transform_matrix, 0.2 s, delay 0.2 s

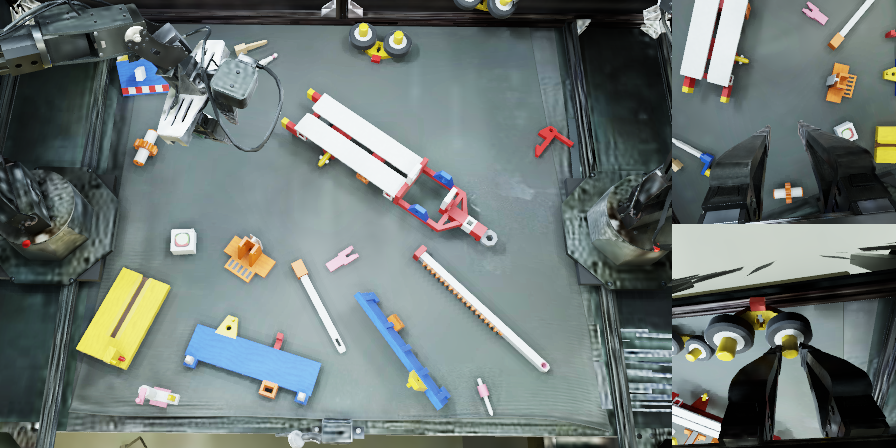R 406 -293 108, 5 18 -98, -13 -97 -18, 15. L 91 164 184, -11 -40 -91, -95 31 -2, 26. Camera -362 5 993, 35 0 -93, 1 -100 0
right matrix: 0.991 -0.125 0.049 0.406 -0.132 -0.975 0.180 -0.293 0.025 -0.185 -0.982 0.108; gripper: 0.015
left matrix: -0.291 -0.950 -0.112 0.091 -0.861 0.312 -0.403 0.164 0.417 -0.021 -0.909 0.184; gripper: 0.026

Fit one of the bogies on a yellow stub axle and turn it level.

right matrix: 0.964 -0.126 0.234 0.432 -0.185 -0.950 0.251 -0.282 0.190 -0.285 -0.939 0.132; gripper: 0.000
left matrix: -0.399 -0.907 -0.137 0.130 -0.849 0.422 -0.318 0.136 0.346 -0.010 -0.938 0.157
